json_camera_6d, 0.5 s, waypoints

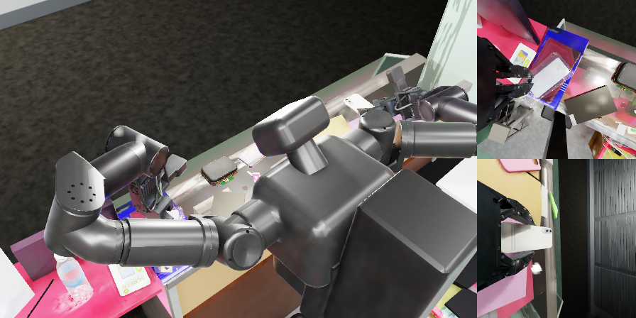R 464 -185 1629, -42 -4 91, 83 -42 36, 74. L -213 208 1233, 0 68 74, 87 36 -33, 13. Camera 1153, 0 -67 -74
{"right": {"position": [0.464, -0.185, 1.629], "rotation": [-0.361, -0.909, -0.210, 0.834, -0.415, 0.363], "gripper": 0.074}, "left": {"position": [-0.213, 0.208, 1.233], "rotation": [0.486, -0.642, 0.593, 0.874, 0.360, -0.327], "gripper": 0.013}}

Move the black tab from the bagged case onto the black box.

{"right": {"position": [0.531, -0.167, 1.621], "rotation": [-0.241, -0.956, -0.165, 0.928, -0.277, 0.248], "gripper": 0.062}, "left": {"position": [-0.213, 0.208, 1.233], "rotation": [0.487, -0.642, 0.592, 0.873, 0.360, -0.328], "gripper": 0.003}}
